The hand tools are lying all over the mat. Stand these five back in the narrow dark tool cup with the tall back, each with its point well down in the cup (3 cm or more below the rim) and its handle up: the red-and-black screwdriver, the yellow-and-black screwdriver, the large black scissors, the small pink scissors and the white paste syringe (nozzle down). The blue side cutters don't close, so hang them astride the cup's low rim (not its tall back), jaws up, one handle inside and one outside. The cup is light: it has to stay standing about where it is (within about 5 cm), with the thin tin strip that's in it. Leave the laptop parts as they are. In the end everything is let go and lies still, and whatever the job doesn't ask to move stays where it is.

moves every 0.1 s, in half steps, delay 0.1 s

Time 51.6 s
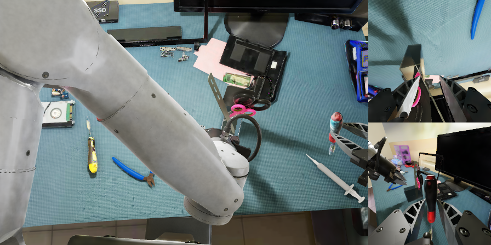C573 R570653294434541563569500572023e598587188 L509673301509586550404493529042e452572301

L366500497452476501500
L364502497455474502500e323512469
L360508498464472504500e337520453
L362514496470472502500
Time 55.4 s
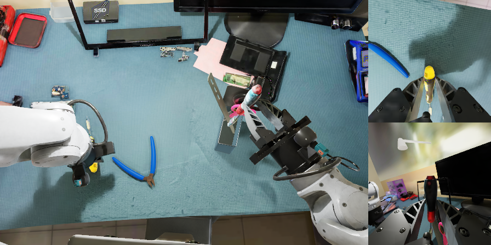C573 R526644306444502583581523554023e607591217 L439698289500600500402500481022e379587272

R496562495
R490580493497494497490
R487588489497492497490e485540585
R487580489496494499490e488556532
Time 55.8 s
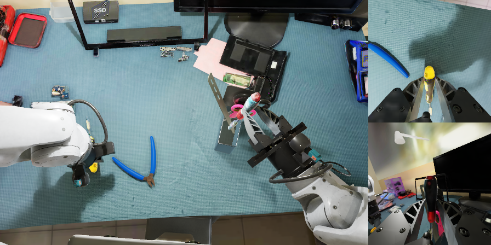C573 R527655306445501583581522554023e606591235 L439698289501600500402500481022e379587272

R495572489
R497550490
R498536492
R498518494
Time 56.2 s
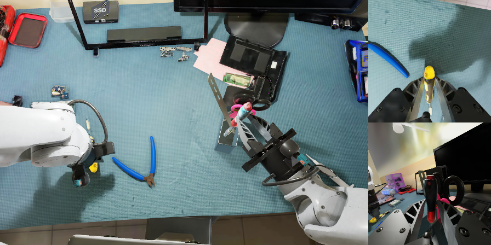C573 R526666306443502582581523555023e605600238 L439698289501600500402500481022e379587272

R499508496
hold
hold
hold
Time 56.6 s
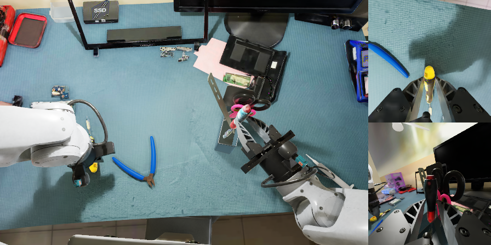C573 R526667305443503582580523555023e605601238 L439698289501600500402500481022e379587271

R500500500500500500514 L502474501496492495490
R500500500500500500509 L507450502495484489490
R518494476500500500507 L522428512488466474490
R534490451 L531420514483452463490
R567494429485498484500 L532418531485444461490
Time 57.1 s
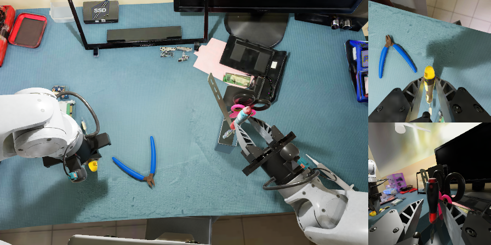C573 R527666302442502582580523556032e605599233 L442688288514599492407510463022e374585263

R587498417470494469500 L534420532482444459490
R608492426465496458500 L539424535482444459490
R610492435466494454500 L540428538482444459490
R617496442465494452500 L543434540480444460490
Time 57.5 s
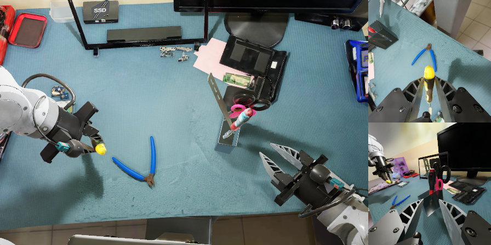C573 R541667286439532572579518559032e605582206 L451672294546588490435525428022e369586250

R617504442463492452500 L543438542481444462490
R617514442461490451500 L546446543479446462490
R616522446461488451500 L548452545478446460490
R612530456462486453500 L546462545478446460490
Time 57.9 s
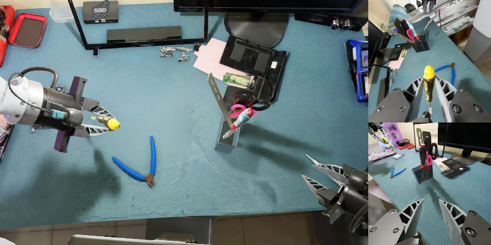C573 R563670274451569553578508562032e596567190 L461659302571570502478525406022e368588245

R614540461460486453500 L547468541478446460490
R608552478460486453500 L547476541476448461490
R598562493460486453500 L548482538476448461490
R567560510470488467500 L545492533482464472490
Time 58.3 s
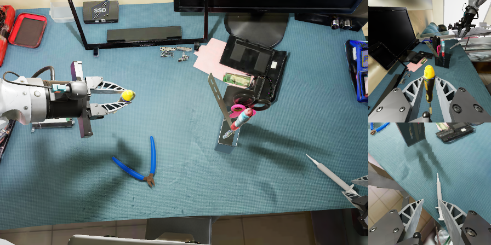C573 R586679266476594525573501568032e597565194 L470652314584548526523511403021e368588245

R541554521480490481500 L544498523487478483490
R518534513491494490500 L529500513495490491490e505508526
R500512508 L513504494e502510506
L504504491
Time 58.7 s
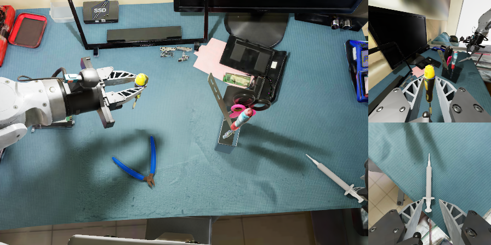C573 R594687269488598513569500572032e603572203 L476651319584540536539501408021e369588250

L503500495
L503498497
L503498497
L503498497
L503500497
L503500497
L503500497
L503498497
L503498497
L503500497
L503500497
L503498497
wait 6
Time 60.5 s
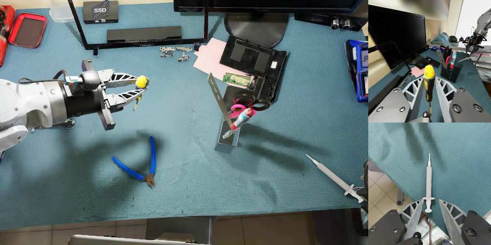C573 R594687269488598512569500572032e603572203 L477651318585540535538500408021e370589251

hold
L524492491502506499490
L549482482505512496490
L583468464513526488490
L603462452520538482490
R488522503 L615466453513530480490
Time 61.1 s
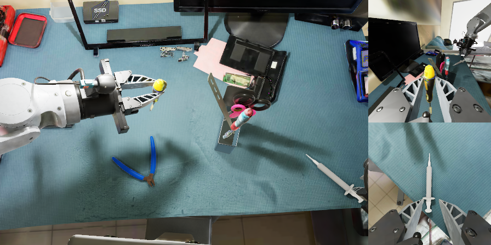C573 R594687269488598512569500572032e603572204 L488646313591533527526505404021e372589258

R477542507500502500500 L619470464503516480490
R478548504 L623480473491494482490e552548581
R488544501 L625486479483476484490e564568578
R496530501 L597508475482480488490
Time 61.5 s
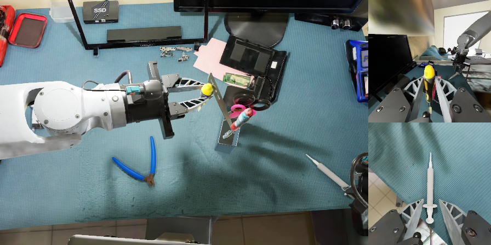C573 R592694270489599513570499572032e605576207 L512640309594521526526503403021e381594274

R496520499 L570526474488490493490
R500508500499500502468 L532524489493494498490
R499504498499500502468 L512510492
R500500500500500500482
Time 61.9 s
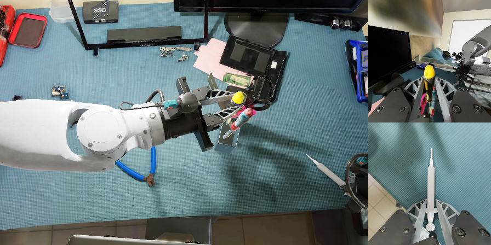C573 R591698270488599512570500572015e606578209 L523643306593519532533495406021e390602282

R501500502500502500487
R500500500500502500487
R500500500500500500487
hold
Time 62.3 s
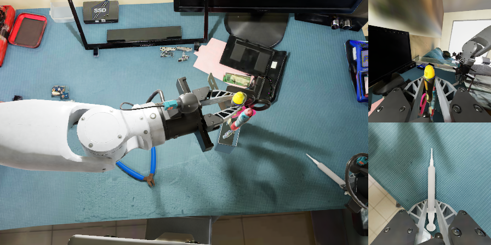C573 R591698270488599512570500571013e606578209 L523643306593519532533494406021e390602283

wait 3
L504508499502500501490
L505516496503500503490
L505540495
L501560496
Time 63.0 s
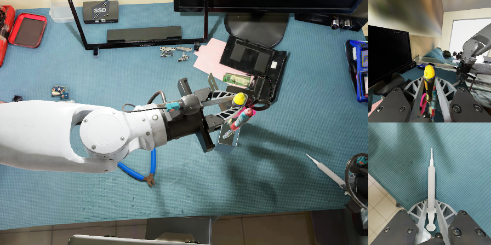C573 R591698270488599512570500572013e606578209 L524645306593519532534496406021e391604283

L499576498
L499578498
L497572497e512542490
L497562497e507540488
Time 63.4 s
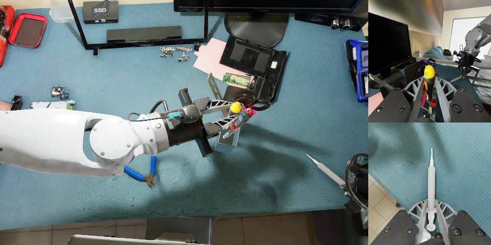C573 R591698270488599512570500572013e606578209 L524659306593519532533497406021e394609284

L496542501
L498528501
L499512498
L499506498
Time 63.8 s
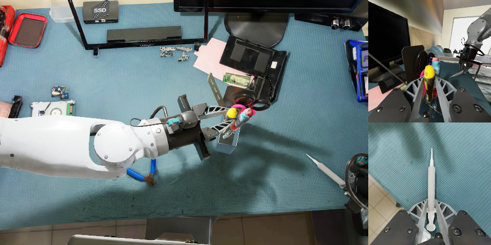C573 R591698270488599512570500572013e606578209 L523666306593520532534496406021e395614282

hold
hold
L499506498
L499510496
L499510496501500502514
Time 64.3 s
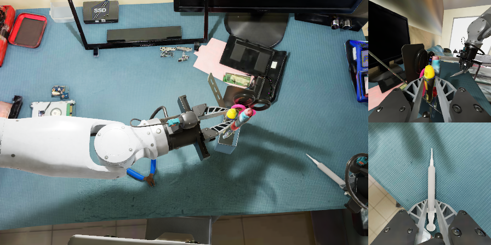C573 R591698270488599512570500572013e606578209 L523667306593520532534496406021e395614282

L499504498501500502508
L499502498500500500506
hold
hold
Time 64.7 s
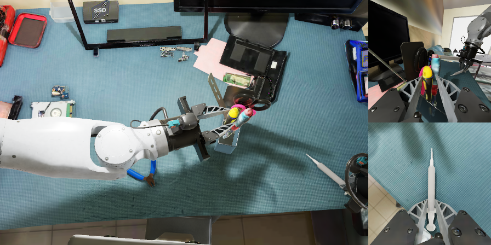C573 R591698270488599512570500572013e606578209 L523668306592520533534497406029e395615282

hold
hold
R505480505505492496490 L474494491
R510458507512484492490 L447486482
